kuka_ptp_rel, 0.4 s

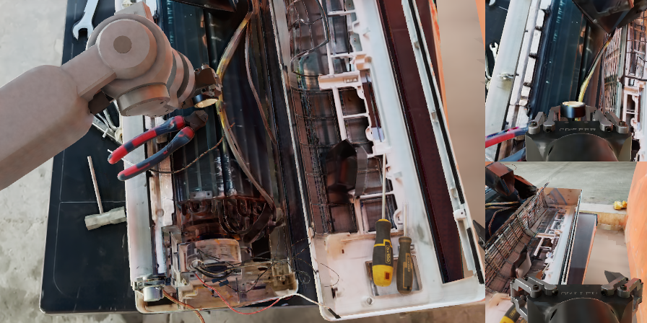R joints -121 73 71 135 21 -31 -37, 304 -338 221, 80 22 -56, 27 -96 0, 102. L joints 8 -42 39 -105 -149 16 -72, 504 102 193, 29 -22 -93, 25 -92 30, 42. Camera 92 46 1063, 33 0 -94, -1 -100 0

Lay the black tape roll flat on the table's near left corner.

L: PTP_REL {A1 -0.36, A2 0.50, A3 -0.34, A4 -0.70, A5 -0.69, A6 -0.03, A7 -0.57}
L: GRIP(24.1)
